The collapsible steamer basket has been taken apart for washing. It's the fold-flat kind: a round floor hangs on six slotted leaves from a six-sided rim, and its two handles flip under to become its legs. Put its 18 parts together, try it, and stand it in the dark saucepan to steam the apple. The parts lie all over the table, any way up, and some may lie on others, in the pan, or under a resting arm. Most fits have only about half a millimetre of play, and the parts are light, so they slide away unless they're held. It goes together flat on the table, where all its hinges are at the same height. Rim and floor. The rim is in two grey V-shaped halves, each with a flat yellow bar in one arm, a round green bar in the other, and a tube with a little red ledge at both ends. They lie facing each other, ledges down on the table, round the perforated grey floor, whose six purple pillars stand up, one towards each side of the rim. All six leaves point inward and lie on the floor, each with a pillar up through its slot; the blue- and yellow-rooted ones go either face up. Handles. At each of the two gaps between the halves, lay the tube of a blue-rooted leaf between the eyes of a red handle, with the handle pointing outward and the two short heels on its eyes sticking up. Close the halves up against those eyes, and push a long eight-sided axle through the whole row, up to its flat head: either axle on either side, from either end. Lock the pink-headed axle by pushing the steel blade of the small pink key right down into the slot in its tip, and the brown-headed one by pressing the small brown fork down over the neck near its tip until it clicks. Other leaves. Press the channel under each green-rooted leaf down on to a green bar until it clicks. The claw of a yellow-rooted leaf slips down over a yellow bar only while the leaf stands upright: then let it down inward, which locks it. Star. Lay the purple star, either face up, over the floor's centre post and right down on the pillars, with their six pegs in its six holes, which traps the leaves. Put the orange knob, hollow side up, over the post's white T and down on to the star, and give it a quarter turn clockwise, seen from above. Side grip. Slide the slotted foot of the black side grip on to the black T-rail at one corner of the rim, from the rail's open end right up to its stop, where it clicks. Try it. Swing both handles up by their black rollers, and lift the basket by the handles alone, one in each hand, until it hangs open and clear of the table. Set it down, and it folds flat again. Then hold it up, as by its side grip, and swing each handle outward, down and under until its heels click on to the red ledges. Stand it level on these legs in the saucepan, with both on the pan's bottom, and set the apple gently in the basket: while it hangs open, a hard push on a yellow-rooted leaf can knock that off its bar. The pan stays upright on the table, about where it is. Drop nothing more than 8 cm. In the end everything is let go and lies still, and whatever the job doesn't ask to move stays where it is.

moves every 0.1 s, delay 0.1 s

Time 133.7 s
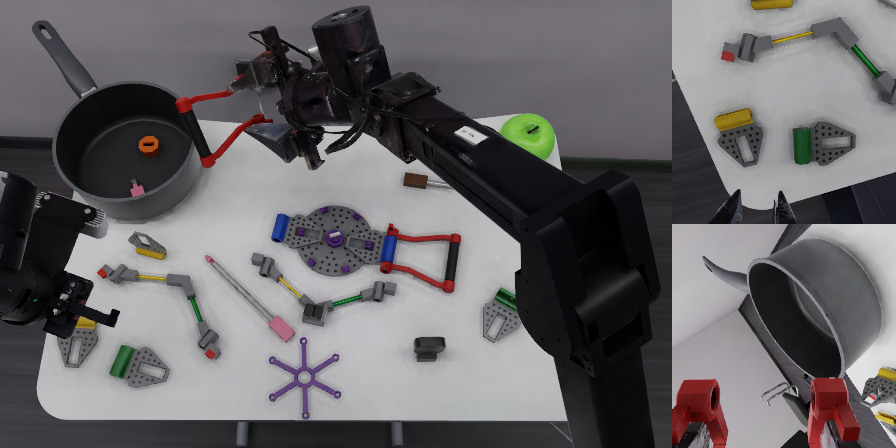C565 R470666365421555527530573439052 L428675306507598521595500467015

R499522494480511493490 L495502499
R499522492480512493490 L495502499
R500522491481512492490 L496502499
R501522491481512492490 L496502499
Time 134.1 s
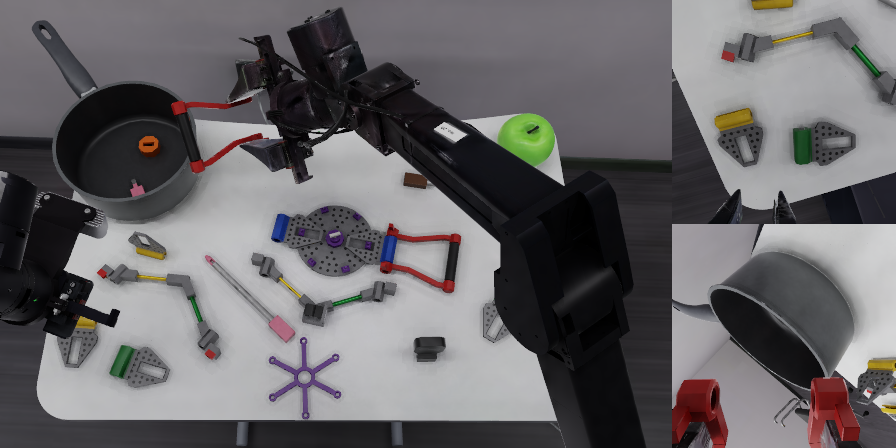C565 R469672363430567524526555420052 L428675306507598521595500467015

R503522490482513491490 L495502499
R504522488482513491490 L495502499
R504522487482513490490 L496502499
R505523486483513490490 L496502499
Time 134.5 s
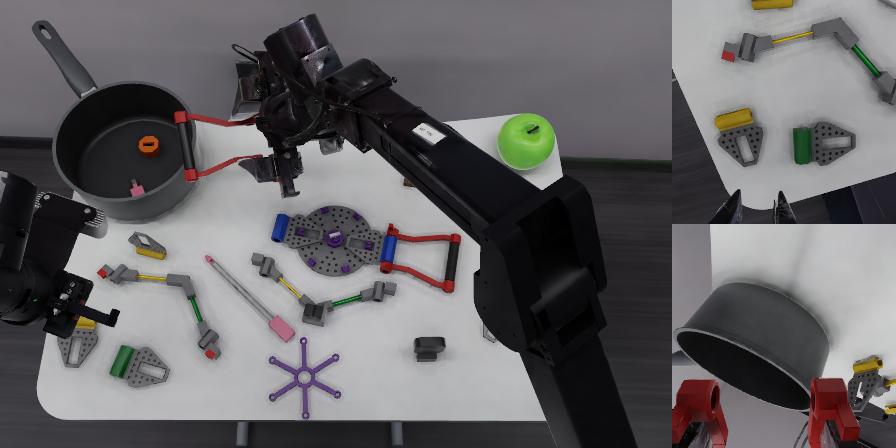C565 R469678360441578519517535408052 L428675306507598521595500468015

R508524485483514489490 L496502499
R508523484484514489490 L495502499
R509523483485515488490 L495502499
R510523482485515487490 L496502499
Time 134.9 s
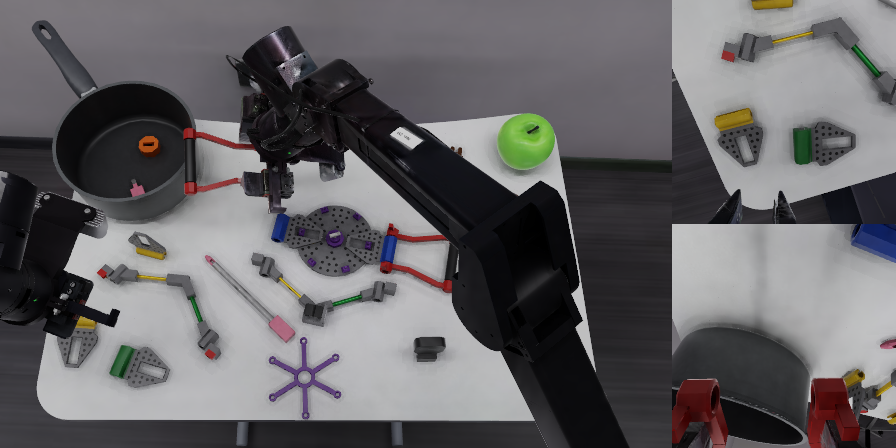C565 R471685355454588514504517402052 L428675306507598521595500468015

R512525482486515487490 L496502499
R514526481486515486490 L496502499
R512527484489512488490 L496502499
R510525487492509490490 L495502499
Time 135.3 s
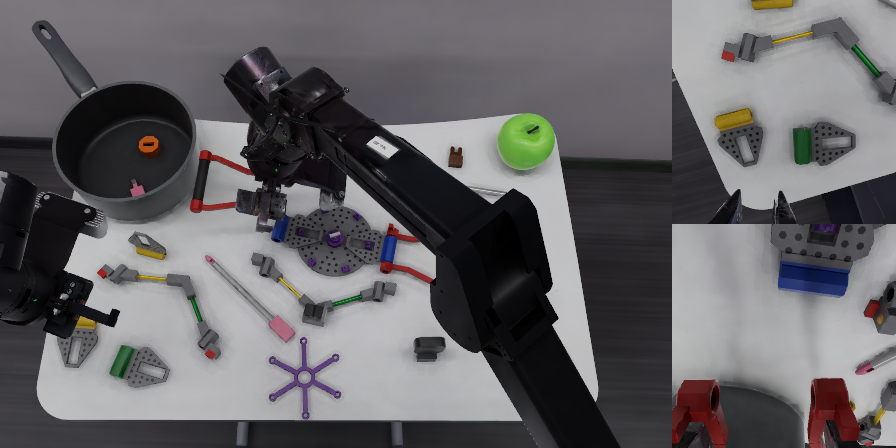C565 R474693350469595507489504401052 L428675306507598521595500468015

R508521490494507492490 L495502499
R508517492495505494490 L496502499
R507514493496504495490 L496502499
R506513494497503495490 L495502499
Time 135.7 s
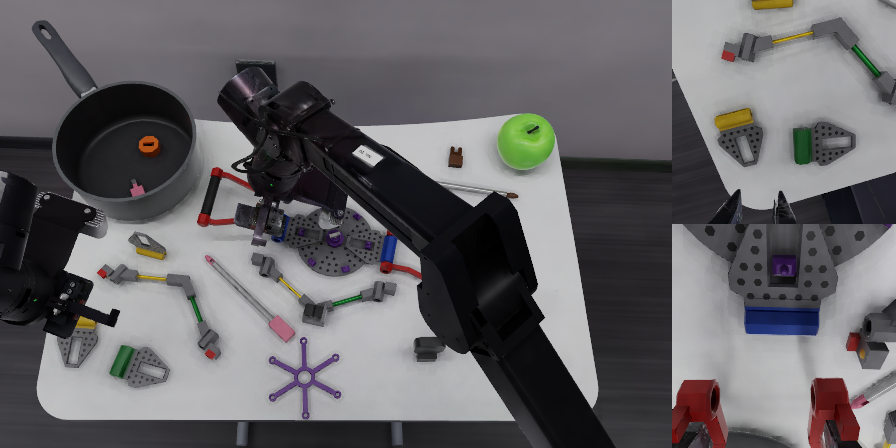C565 R475698348475597505482501402052 L428675306507598521595500468015

R505514494497502496490 L495502499
R504513494497501497490 L496502499
R504512496498501498490 L496502499
R504513497 L496502499
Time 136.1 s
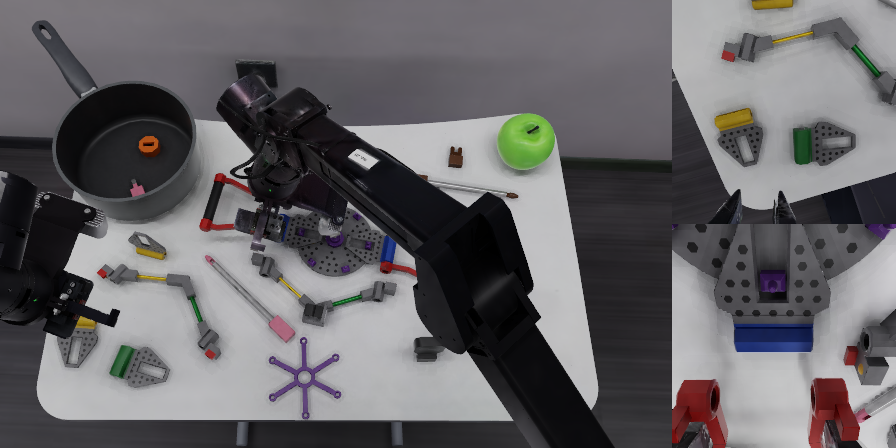C565 R476701347477597505480500402052 L428675306507598521595500468015

R504510497 L496502499
R503506497 L495502499
R504505497 L495502499
R504505496498500498490 L496502499
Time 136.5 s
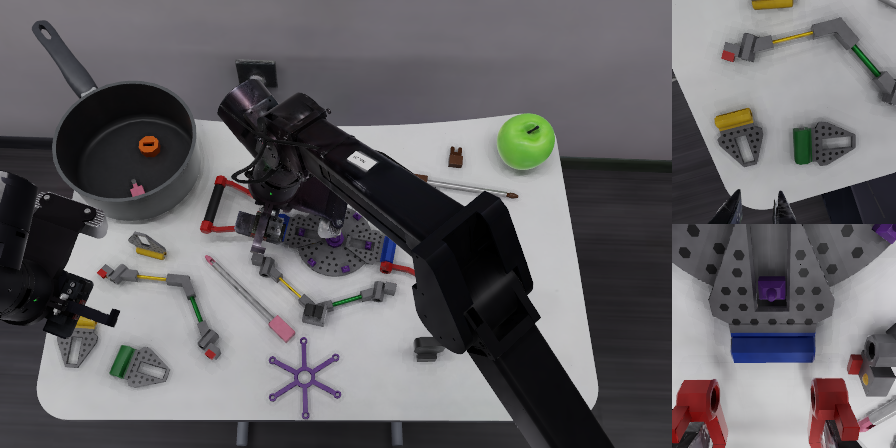C565 R475702347476597505480500402052 L428675306507598521595500468015

R504505496498500498490 L496502499
R504506497498500498490 L495502499
R504505497498500498490 L495502499
R505505497498500497490 L496502499
R504504497 L496502499
R505504496 L496502499
R505505496 L496502499
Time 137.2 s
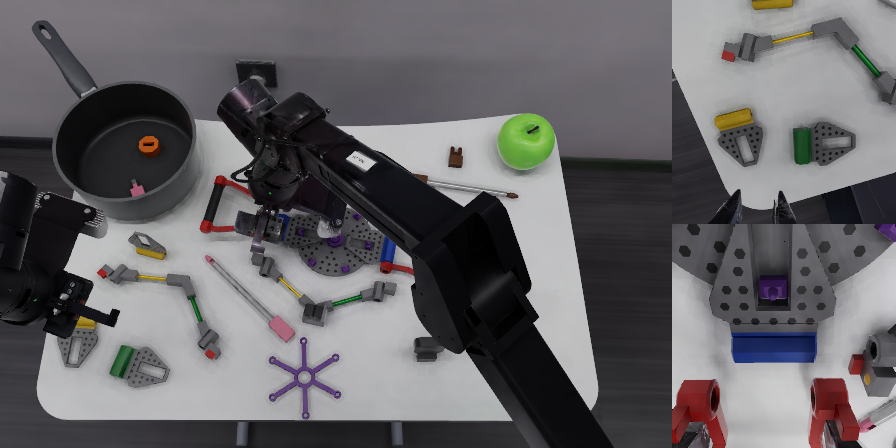C565 R475702347477597505480500402052 L428675306507598521595500468015

R505505496 L495502499
R505505495 L495502499
R504505496 L496502499
R504504496 L496502499
R504504496 L495502499
R504504496 L495502499
R504504496 L496502499
R504504496 L496502499
R505504496 L496502499
R504504496 L496502499
R503504497 L495502499
R503503497 L496502499
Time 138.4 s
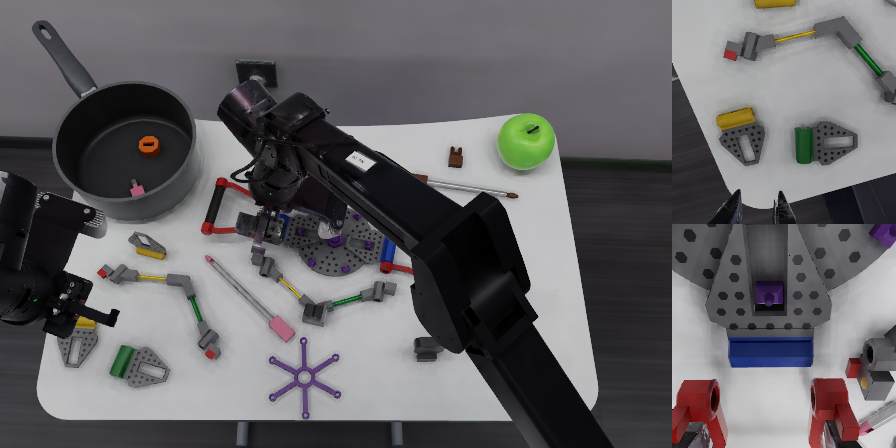C565 R476703347477597504480499402052 L428675306506598521595501468015

R503503497 L497502499
R503503497 L498502499
R503502498 L498502499
R502502498 L497502499
R503502498 L497501499
R503502497 L497502499
R504502497 L497502499
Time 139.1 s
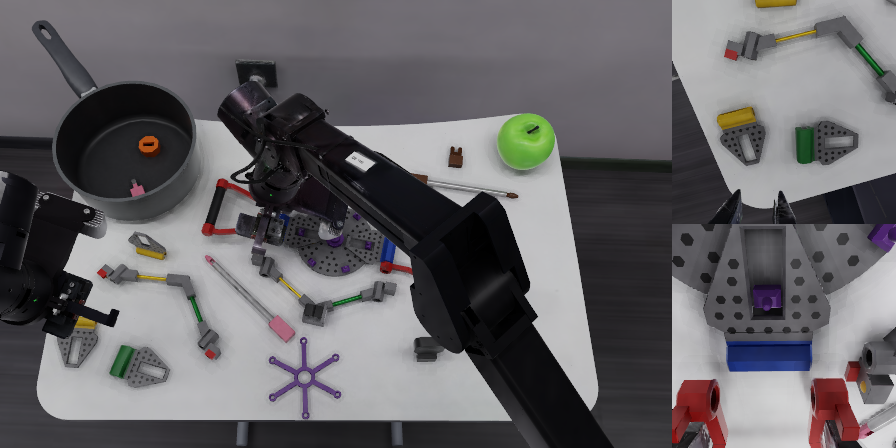C565 R476704347478597503480499402052 L428675306506598521595501468015

R503501497 L498501499
R502498499 L498501499
R502497500 L497502499
R502497499 L497502499
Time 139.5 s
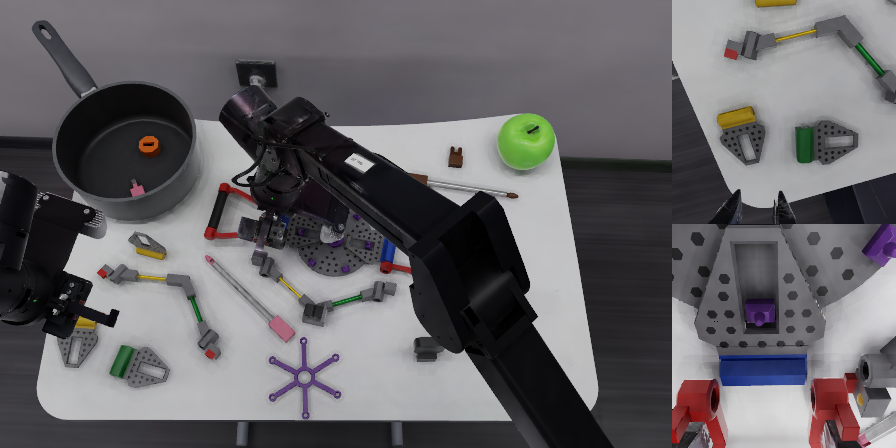C565 R476705346478598503480498402052 L428675306506598521595501468015

R502497499 L497501499
R502497499 L497501500
R502497499 L498502499
R502497500 L498502499
R502497500 L497501500
R502497499 L497501500
R501497499 L497502499
R501498499 L497501499
R502498500 L498501500
R502497500 L498502499
R502497499 L497501499
R502498499 L497501500
R502498499 L497501500
R502497500 L498501499
R502497500 L498501499
R502497499 L497501500
R502498499 L497502499
R502497499 L497501499
R502497499 L497501500
R502498499 L497501499
R502497499 L498501499
R501500500 L498501499
R501502500 L497501500
R501504500 L497501500
R502508500 L498501499
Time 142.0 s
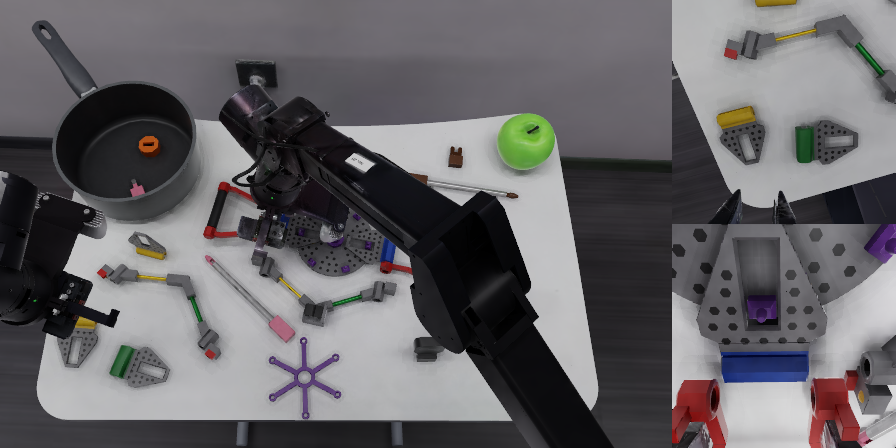C565 R476704347478597504480499402052 L428675306506598520595501468015

R502508499 L498501499
R503510498 L497501500
R503510498 L497501500
R503509498 L497501499
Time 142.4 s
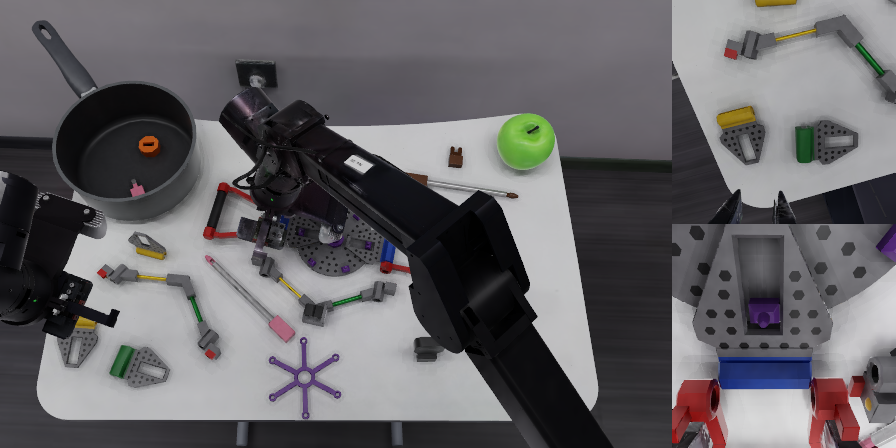C565 R476706347477597504480499402052 L428675306506598520595500468015

R503508498 L497501499
R503506498 L498501500
R503505498 L498501500
R503504498 L497501499
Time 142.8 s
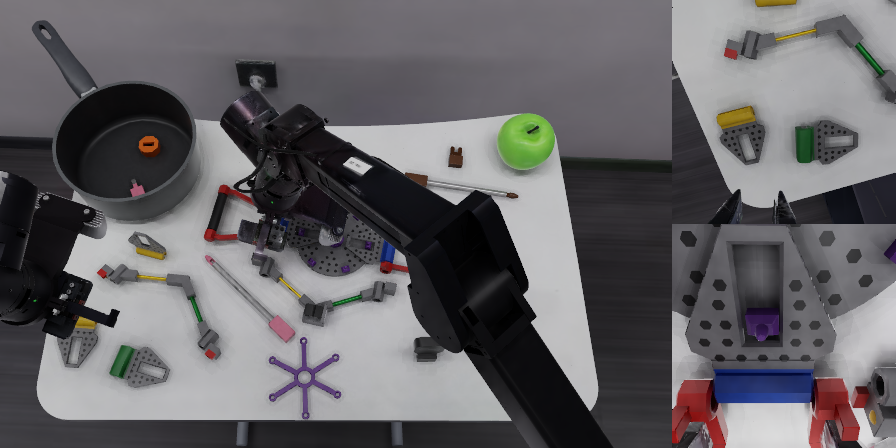C565 R476708347477597504480499402052 L428675306506598520595500468015

R503503499 L497501499
R503503498 L497501500
R503503498 L497501500
R503503498 L498501499
R503503498 L498501499
R503503498 L497501500
R503503498 L497501500
R502502499 L498501499
L498501499
L497501500
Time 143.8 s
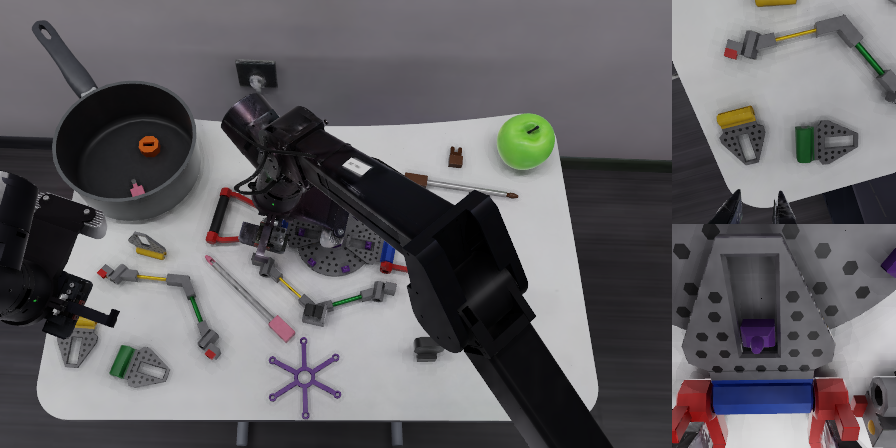C565 R476709346478598503480499402052 L428675306506598520595500468015

L497501500
L497501500
L498501499
L498501499
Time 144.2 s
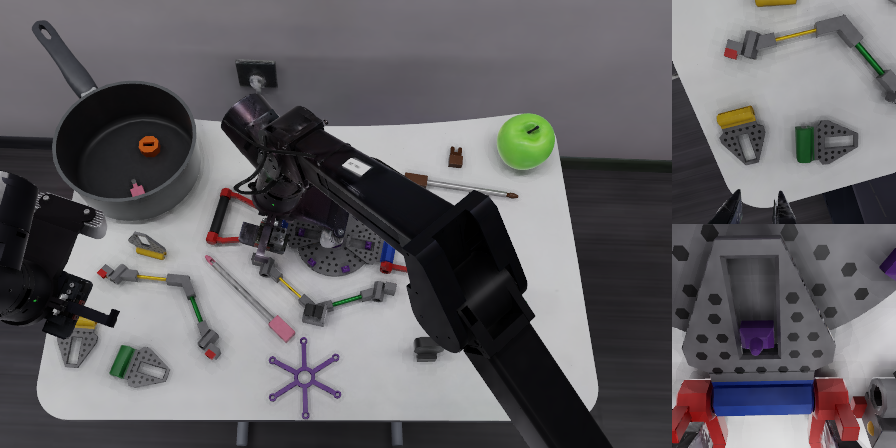C565 R476709346479598503480499402052 L428675306506598520595500468015

L497501500
L497501500
L497501500
L498501499
L498501499
L497501500
L497501500
L497501499
R500500500500499500514 L498501499
R500500500500499500508 L498501500
R500500499500500500506 L497501500
L497501500
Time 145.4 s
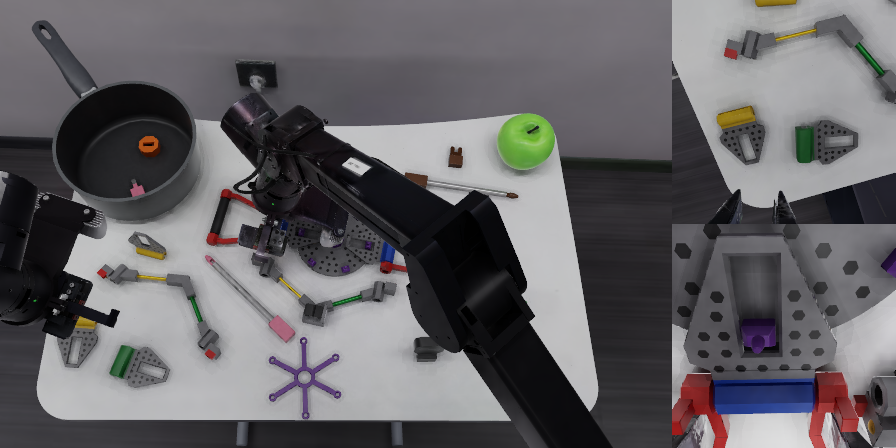C565 R476708346479598503480499402060 L428675306506598520595500468015

L497501500
L497501499
L498501499
L498501500
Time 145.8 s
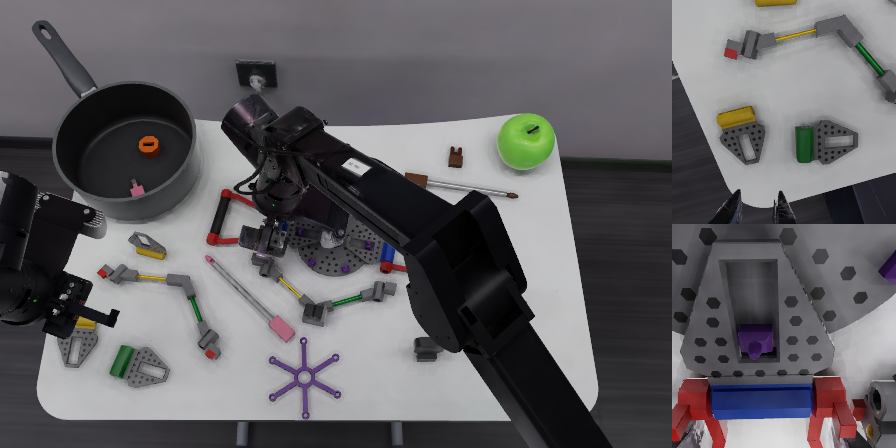C565 R477709346479598503480498402060 L428675306506598520595500468015

L497501500
L497501500
L498501499
L498501499
L497501500
L497501500
L497501500
L498501499
L498501499
L497501500
L497501500
L497501499
L497501499
L498501499
L498501499
L497501500
L497501500
L497501499
L498501499
L498501500
L497501500
L497501499
L497501499
R502493500 L498501500
R503486500 L498501500
R503485498501495499500 L497501499
R502488496502490499500 L497501500
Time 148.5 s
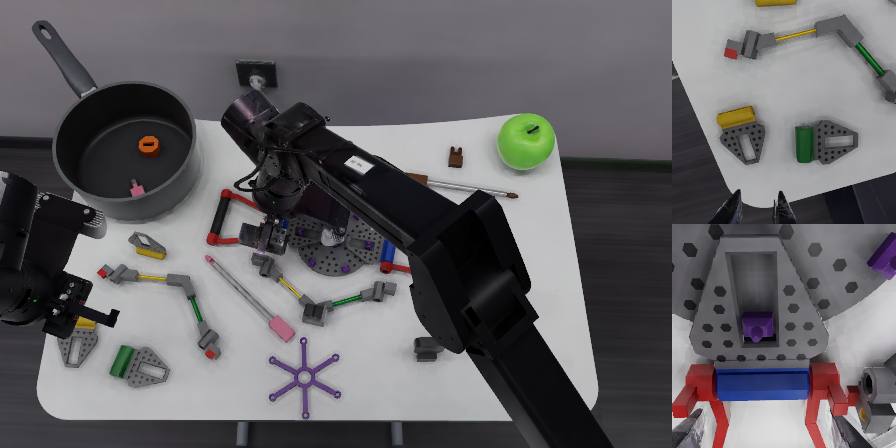C565 R477705346479598503482499402060 L428675306506598520595500468015

R501491494504484498500 L497501500
R501492493505480498500 L497501499
R501494493505478498464 L498501499
R500494493505477498464 L498501500
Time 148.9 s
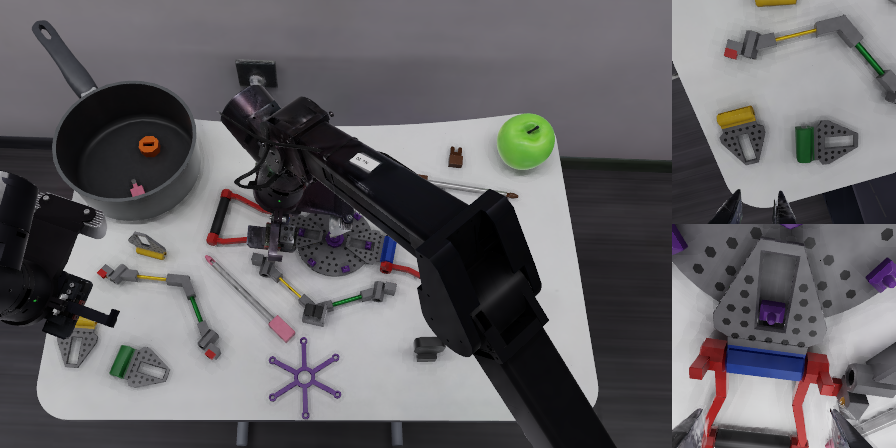C565 R478702344479598504503504400047 L428675306506598520595500468015

R501495494506478498477 L497501500
R501495493506478497494 L497501499
R500495493506478498500 L498501499
R500496493506477498500 L498501499
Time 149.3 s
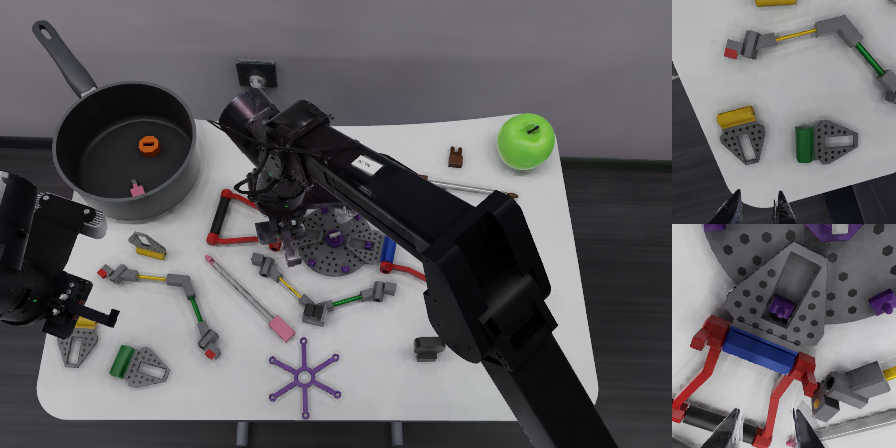C565 R478699341480598505530510405024 L428675306506598520595500468015

R501497494506477498500 L497501500
R501497494506478497500 L497501500
R501497494506478497500 L497501499
R501496493506478497500 L497501499
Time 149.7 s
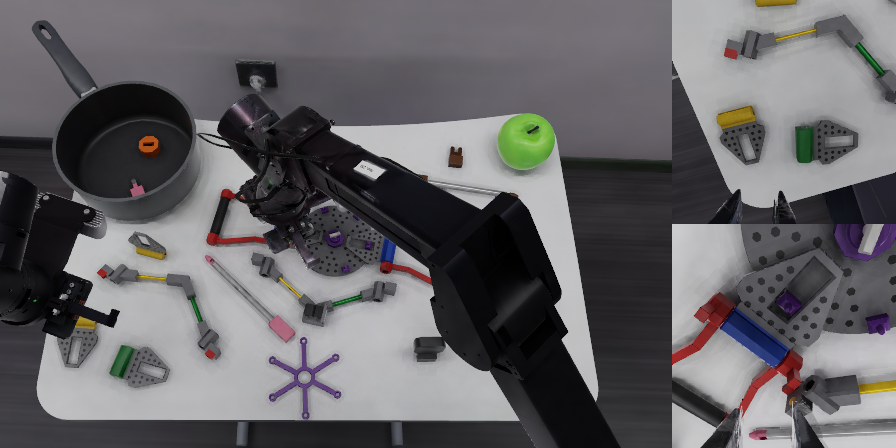C565 R479698339481598506555515418024 L428675306506598520595500468015

R502497493506478498500 L498501500
R502497494506478498500 L498501500
R501497494506477498500 L497501499
R501498494506477497500 L497501499
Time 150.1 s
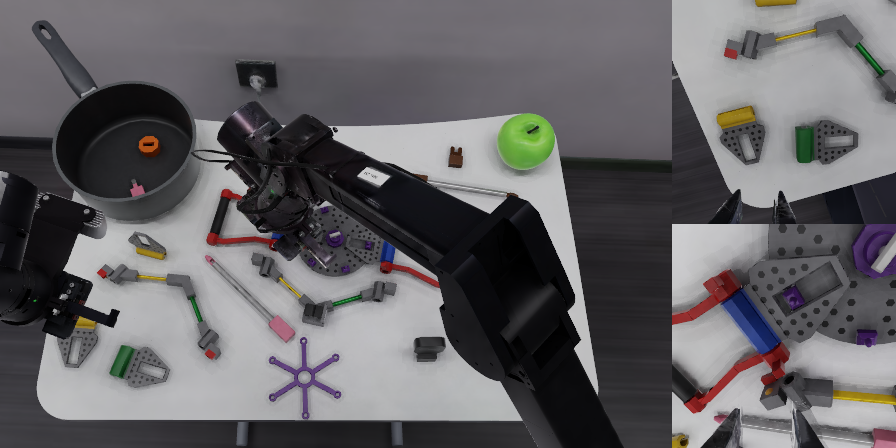C565 R480697336482598507575519436024 L428675306506598520595500468015

R501498493506477497500 L497501500
R502498493505478497500 L497501500
R503498494505478497500 L498501499
R503499494506478497500 L498501499
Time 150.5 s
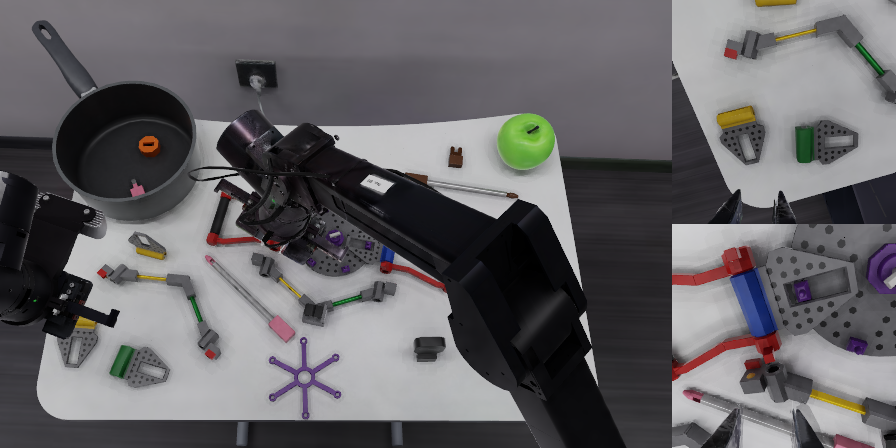C565 R481696333483598508590519460024 L428675306506598520595500468015

R502499493506478497500 L497501500
R501499493506477497500 L497501500
R502499494505477497500 L498501499
R503499494505478497500 L498501499
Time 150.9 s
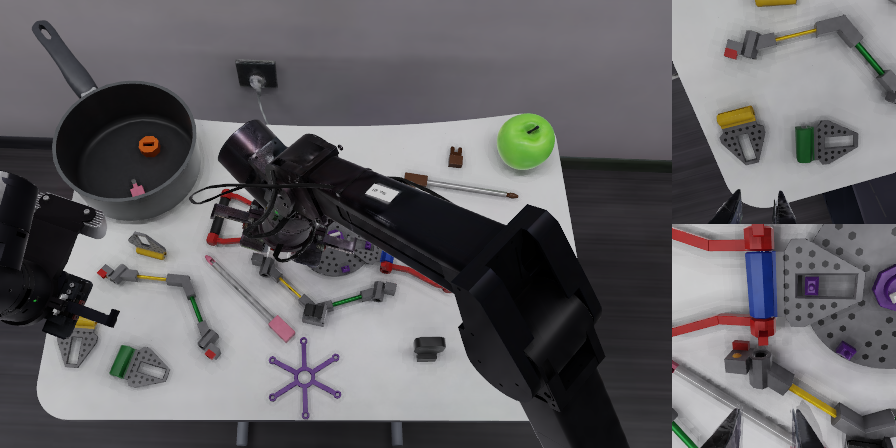C565 R483695330484598509598518487024 L428675306506598520595500468015

R503500493505478497500 L497501500
R502500493506478497500 L497501500
R502500493506477497500 L497501499
R503500494505477497500 L498501499
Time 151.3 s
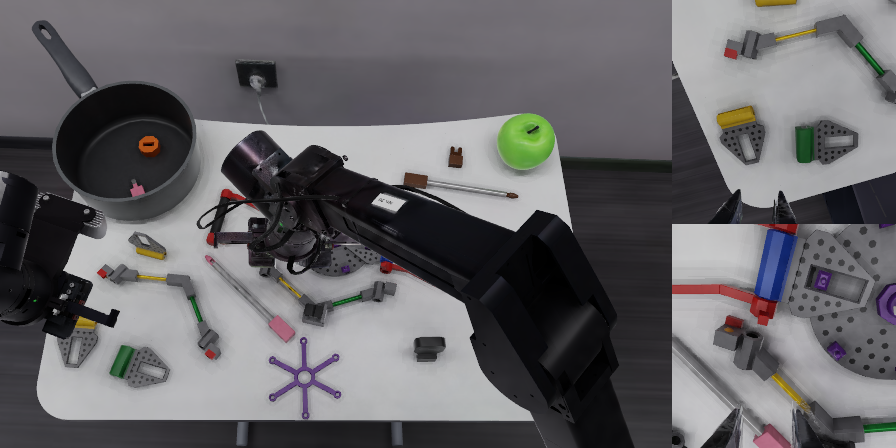C565 R484695327484598510598514515024 L428675306506598520595500468015

R503500494505478497500 L498501500
R503501493505478497500 L497501500
R503502492505478497500 L497501500
R503502493505477497500 L497501499
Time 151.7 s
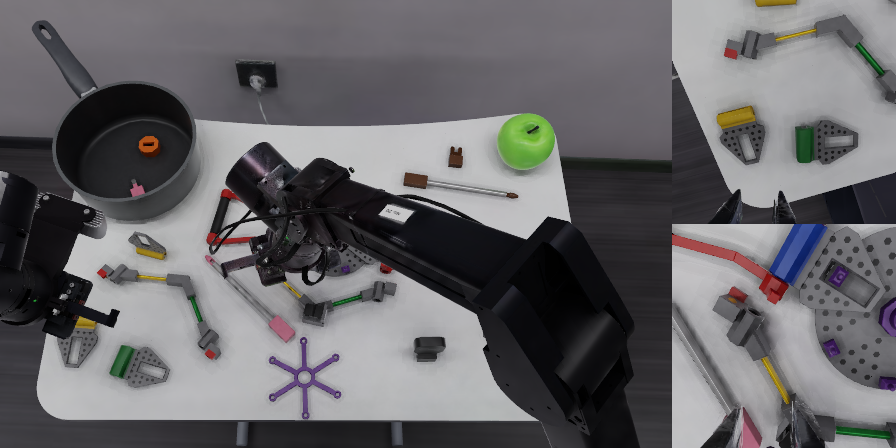C565 R486695324485598511591509541024 L428675306506598520595500468015

R503502494505478497500 L497501499
R503502494505480497500 L498501500
R501502496504485498500 L498501499
R501503497503487499500 L497501499
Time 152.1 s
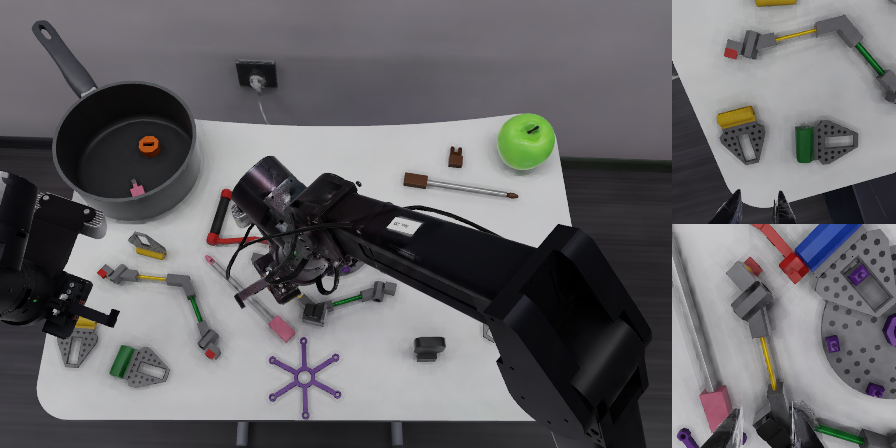C565 R488695321485598513579504562024 L428675306506598520595500468015

R501504497503488499500 L497501500
R501505496503487498500 L497501500
R500504497502489499500 L498501499
R499503498501494500500 L498501499
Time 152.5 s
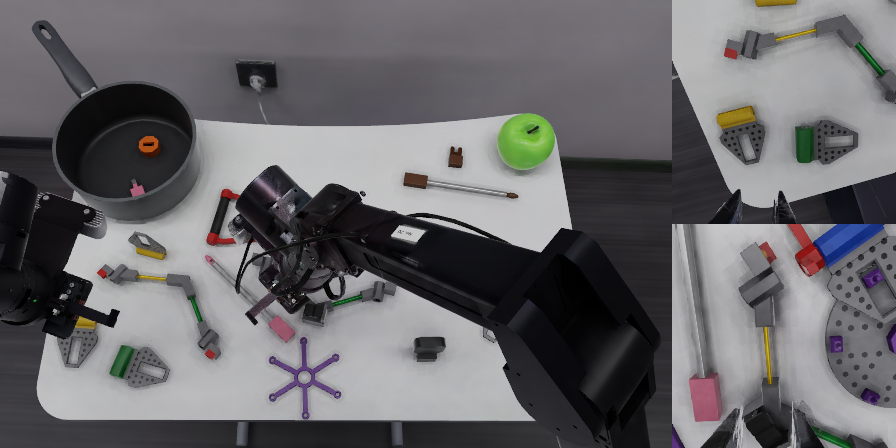C565 R490697320485598514569500572024 L428675306506598520595500468015

R498501500 L497501500
L497501500
L498501499
L498501499
L497501500
L497501500
L497501499
L498501499
L498501500
L497501500
L497501500
L497501500
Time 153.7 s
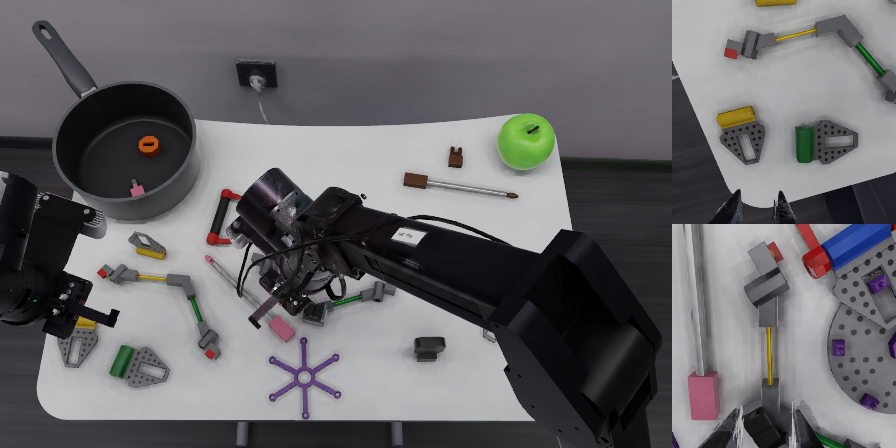C565 R489697320485598514568500573024 L428675306506598520595500468015

L497501499
L498501499
L498501500
L497501500
L497501499
L498501499
L498501500
L497501500
L497501500
L497501499
L497501499
L498501500
R499510501 L498501500
R498518501 L497501499
R498521501 L497501499
R498516501 L497501500
R498512502 L497501500
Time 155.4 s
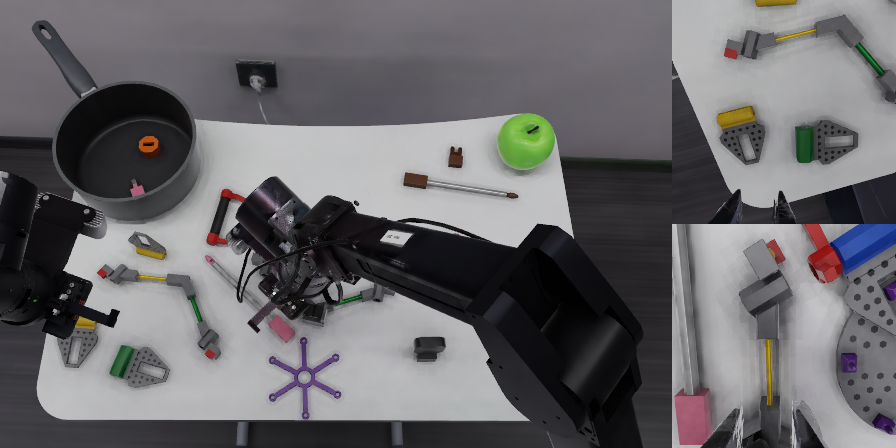C565 R488703320485598514568500573024 L428675306506598520595500468015

R499510501 L498501499
R499509501 L498501499
R500509500 L497501500
R500507500 L497501500
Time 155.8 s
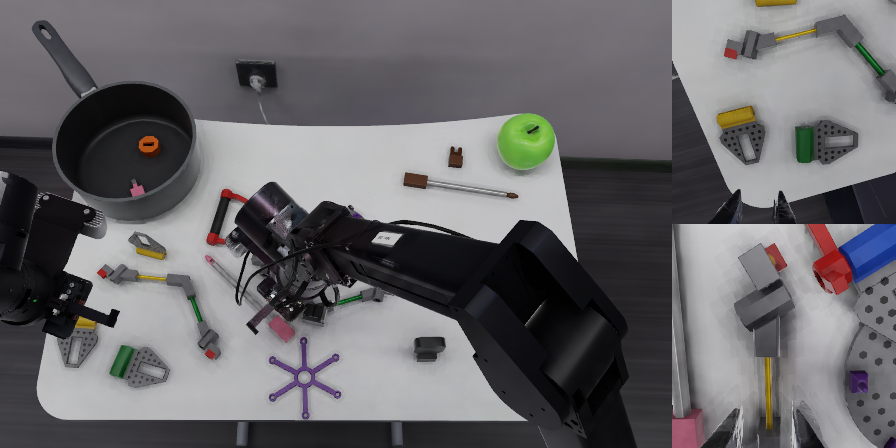C565 R488706321485598514568500573024 L428675306506598520595500468015

R500507501 L498501500
R500508501 L498501499
R500506500 L497501499
R500503500 L497501500
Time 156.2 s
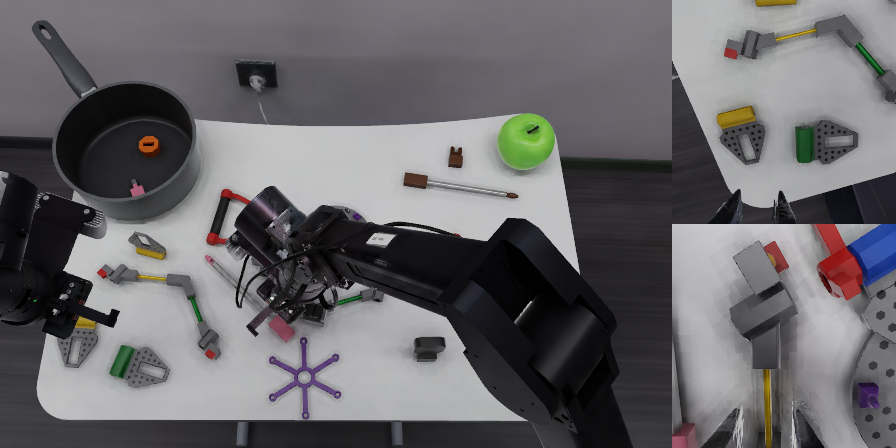C565 R487709321485598514568500573024 L428675306506598520595500468015

L498501499
L498501500
L497501500
R501501500500500500476 L497501500
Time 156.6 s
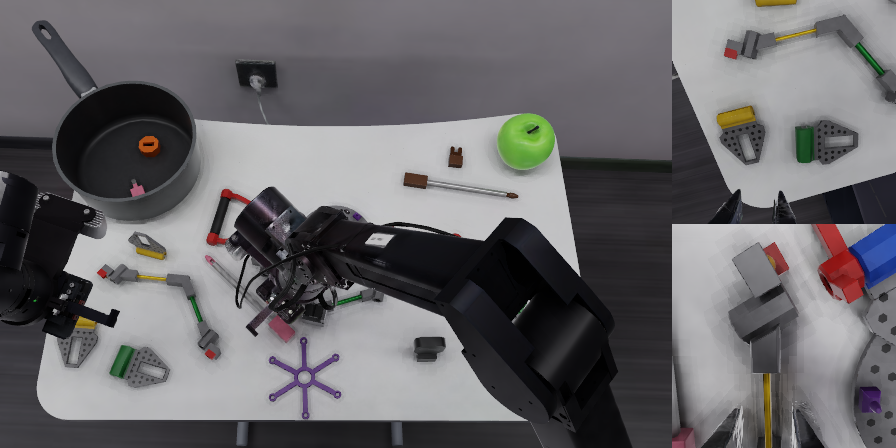C565 R487709321485598514568500573024 L428675306506598520595500468015

R501501500500500500476 L497501500
R501501499500499500488 L497501499
L498501499
L498501500
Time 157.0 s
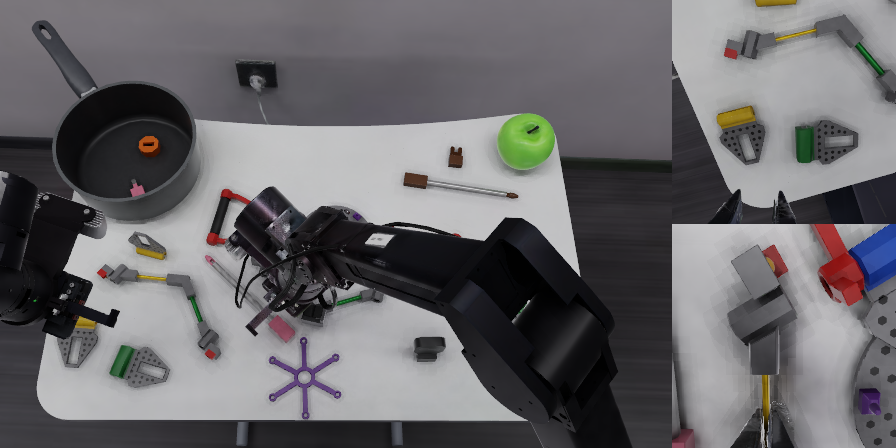C565 R487709321484598515567500574003 L428675306506598520595500468015

L497501500
L497501500
L498501499
L498501499
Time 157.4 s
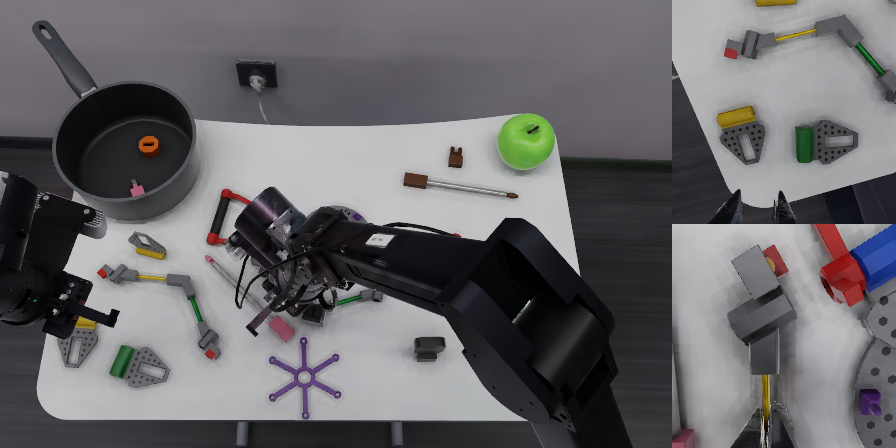C565 R487709321484598515567500574003 L428675306506598520595500468015

L497501500
L497501500
L497501499
L498501499
L498501500
L497501500
L497501500
L497501499
L498501500
L498501500
L497501500
L497501500
L497501500
L498501499
L498501499
L497501500
L497501500
L498501500
L498501499
L497501500
L497501500
L497501499
R500499500 L498501500
R500498500 L498501500
R502498503 L497501500
R504498505500499500498 L497501499
R504498505 L497501499
R504498506500498500498 L498501500
R503498505 L498501500
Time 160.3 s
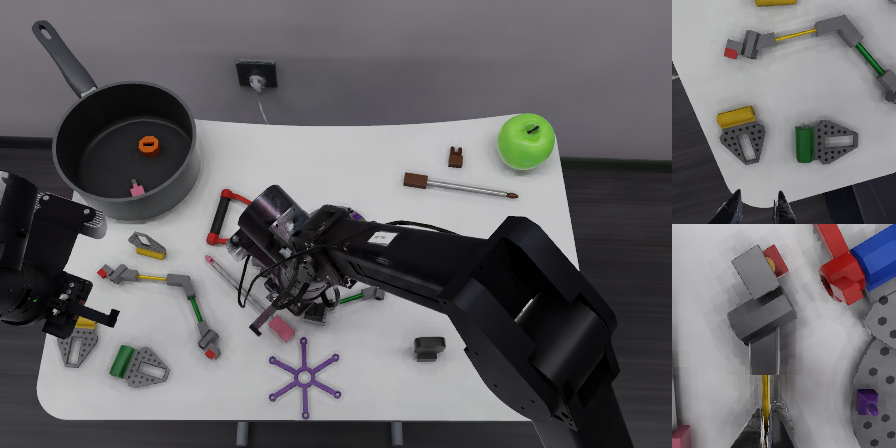C565 R488709321484598513565501576003 L428676306506598520595500468015

R501498504 L497501499
R500498504 L497501500
R500498504 L497501500
R500498504 L498501500
R500498504 L498501500
R500498504 L497501500
R500498504 L497501500
R500499504 L498501499
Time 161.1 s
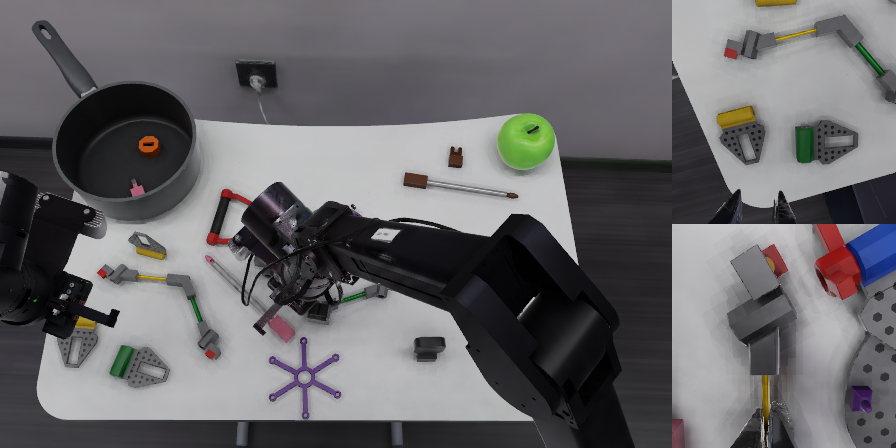C565 R489709322484598512565501576003 L428676306506598520595500468015

R499499503 L498501499
R498499502 L497501500
R498499502 L497501500
R498499502 L497501499
R498499502 L498501500
R498499502 L498501500
R497499502 L497501500
R498499502 L497501500
R498499501 L498501499
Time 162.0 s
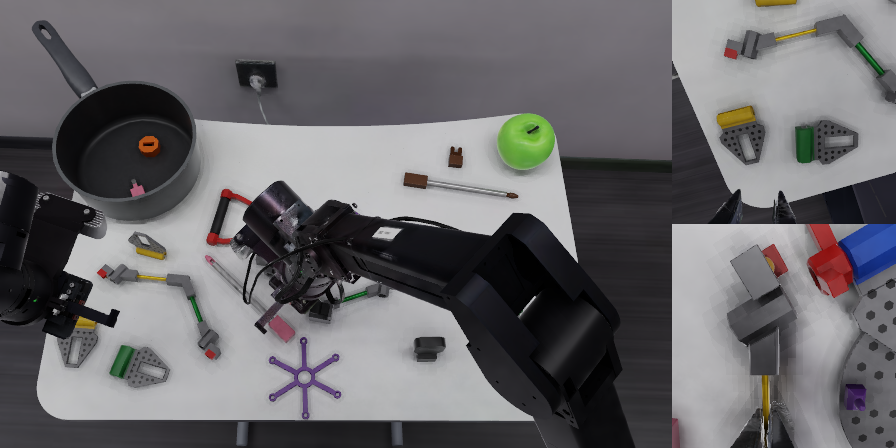C565 R489709322485598513565500576003 L428676306506598520595500468015

R497499501 L498501499
R498499501 L497501500
R498499501 L497501500
R498499501 L497501500
R498499501 L498501499
R498499501 L498501499
R498499501 L497501500
R498499504501501500498 L497501500
R499499507 L498501500
R500500507 L498501499
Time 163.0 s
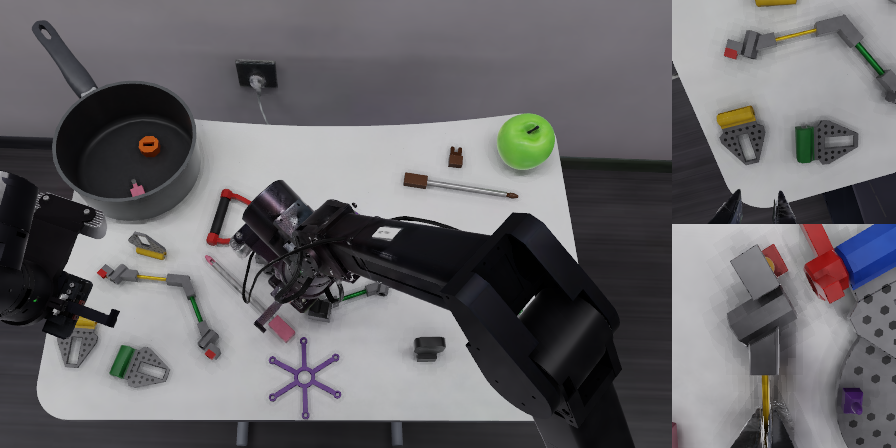C565 R488709323484598514565500576003 L428676306506598520595500468015

R501500504 L497501500
L497501500
L497501500
R500500502 L498501499
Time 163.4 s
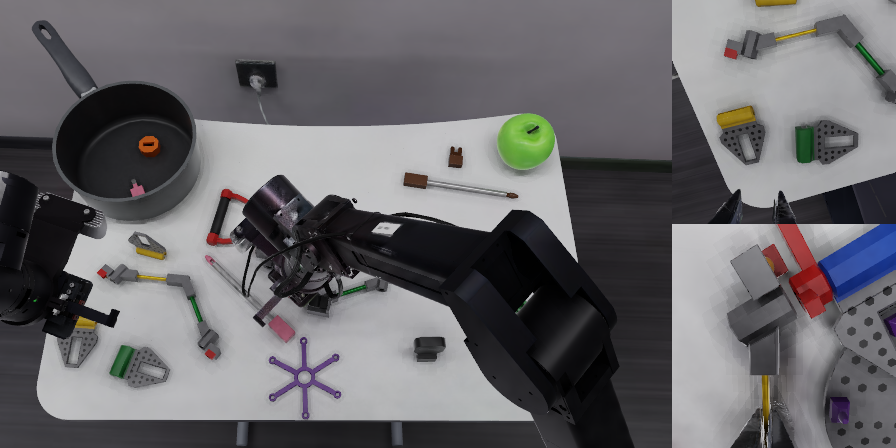C565 R489709324484598514566500575003 L428676306506598520595500468015

R500500502 L498501499
R501500502 L497501500
L497501500
L497501499
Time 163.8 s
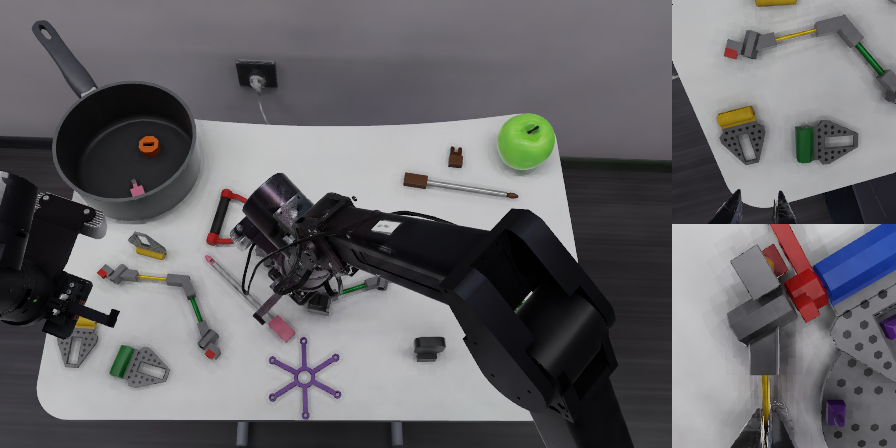C565 R489709325485598514566500575003 L428676306506598520595500468015

L498501500
L498501500
L497501500
L497501500
L498501500
L498501500
L497501499
L497501500
L498501500
L498501500
L497501500
L497501500
L497501499
L498501499
L498501500
L497501500
L497501500
L497501499
L498501500
L498501500
L497501500
L497501500
L498501500
R500500500500501501514 L498501500
R500500500500501501511 L497501500
R500500500500500500507 L497501500
L497501500
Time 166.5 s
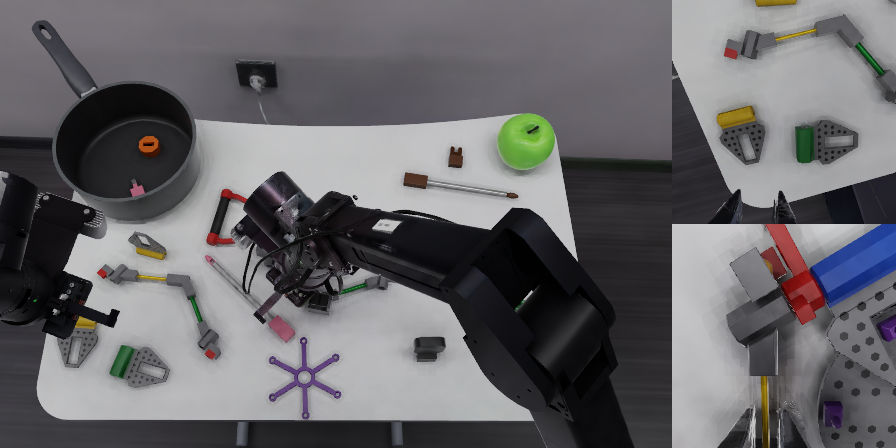C565 R489709325484598514566500575012 L428676306506598520595500468015

L498501499
L498501500
L497501500
L497501500
L497501499
L498501499
L498501500
L497501500
L497501500
L498501499
L498501499
L497501500
L497501500
L497501500
L498501500
L498501500
L497501499
L497501500
L497501500
L498501499
L498501500
L497501500
L497501499
L498501499
L498501500
L497501500
L497501500
R501494499 L497501499
R502487498 L498501500
R497483502500501506500 L500503504500495504517
R492483508500501511500 L503504508500491506517
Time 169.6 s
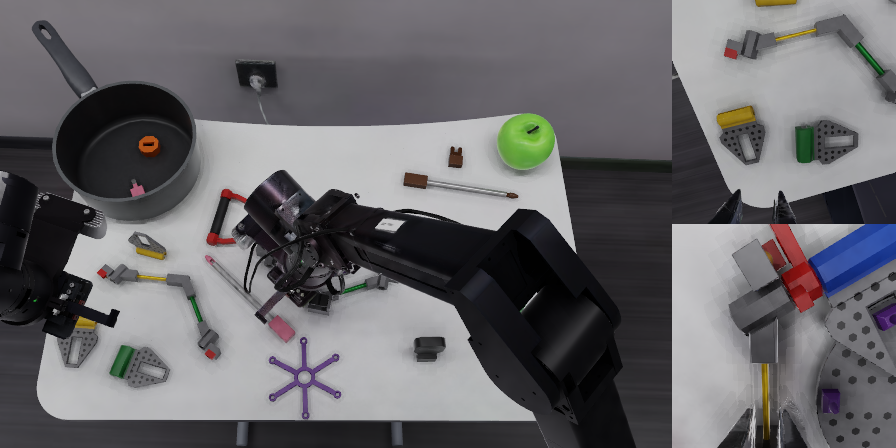C565 R489706325483598514566501575012 L428676306505598520595501469021

R486485512499501517500 L507510513503486508510
R483485515499501521500 L510515516505482510500
R481482517500499523505 L512518516508480510500
R481480517501498524505 L514518515510480509500
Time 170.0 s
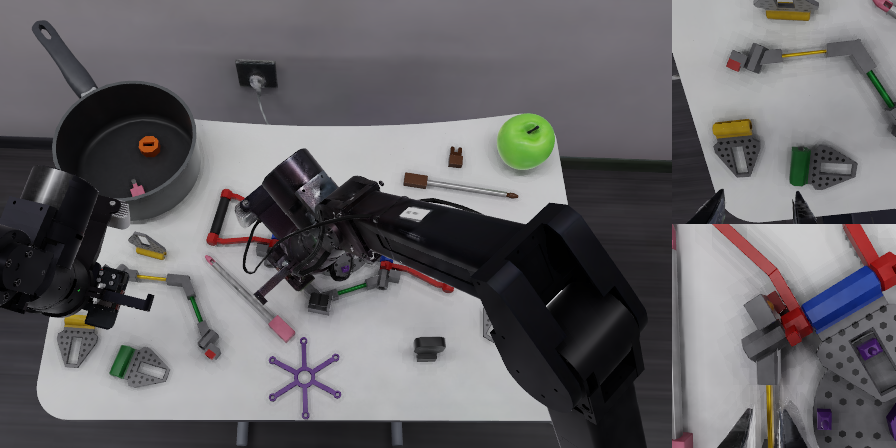C565 R485702330463592512566517573014 L433681311492597523598512485031

R483477517502497524500 L515517514512480508500
R484475517503497523500 L516517513514481507500
R487472516504496523500 L517516511516482506500
R489471515505495523500 L518514509517482504500
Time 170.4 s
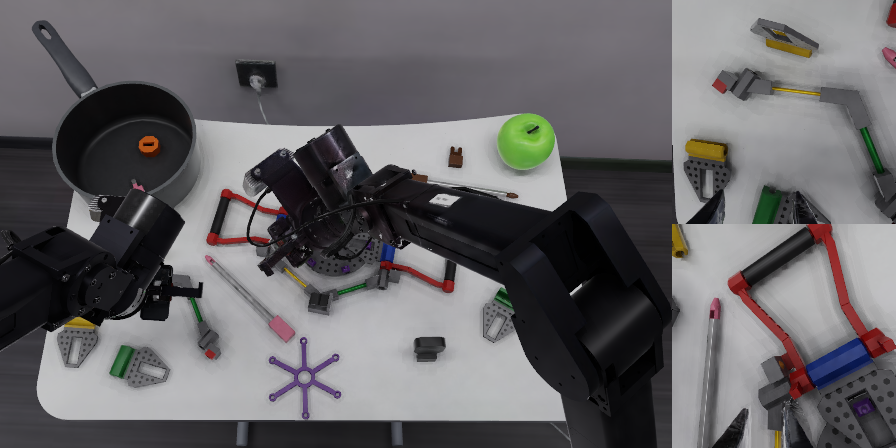C565 R481695336439578513558533574016 L441688315478592533598521507031

R492469514505494523500 L518513507519483502500
R493467513506493523500 L518512506520485501500
R497466511508492523500 L518512504520486500500
R499465509509491522500 L518511502521487499500
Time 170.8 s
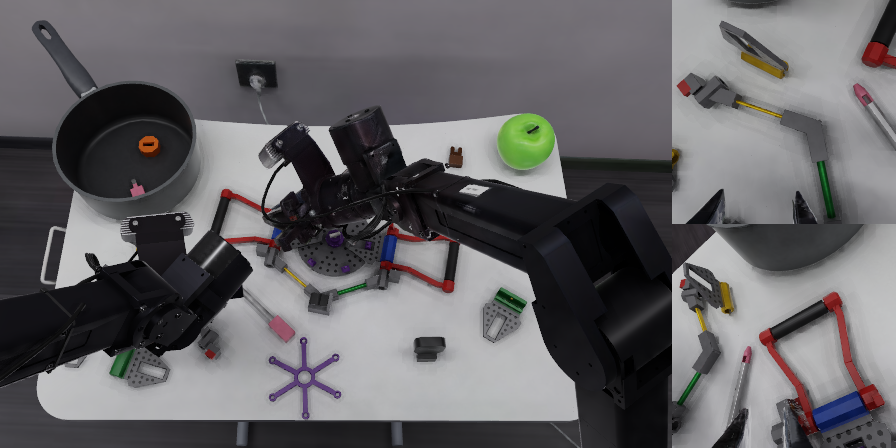C565 R480686341420559512544543579016 L450694316471583547595518527031

R503464507510490521500 L516513499521488497500
R505465504510490520500 L515514498521490496500
R503475502508493514500 L508508501515492497500
R504478500508493512500 L501500503509495499500
